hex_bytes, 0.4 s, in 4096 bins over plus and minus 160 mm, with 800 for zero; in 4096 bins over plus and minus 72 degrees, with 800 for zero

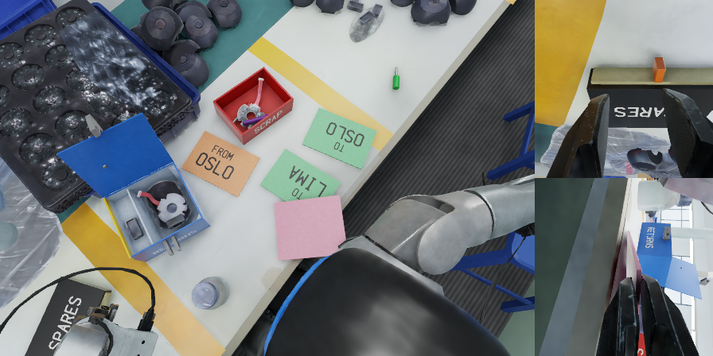R 147 662 74, -96 19 -18, -19 -98 -2, 3. L -283 620 -60, -32 94 10, -28 1 -96, 34. Camera 690, 0 95 31, 100 0 0

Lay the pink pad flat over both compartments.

8018017FF7FF7FF7FBFFF800800800800800800961
